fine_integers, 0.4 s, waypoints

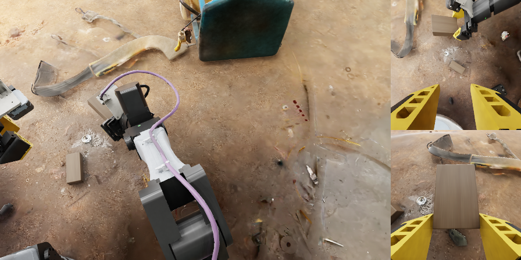R 412 200 80, 36 68 -64, 89 -46 2, 69. L 234 302 244, 35 -21 -91, -49 -87 1, 48. Camera 101 -106 744, 43 12 -89, 26 -97 0
41186,19967,7958,-21408,-13223,-10196,6931,23399,30217,24449,28625,-7533,6133,4796

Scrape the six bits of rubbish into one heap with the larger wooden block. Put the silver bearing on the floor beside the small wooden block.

42453,20924,5882,-22142,-12857,-9801,2792,23398,30211,24459,28615,-7565,6156,4844
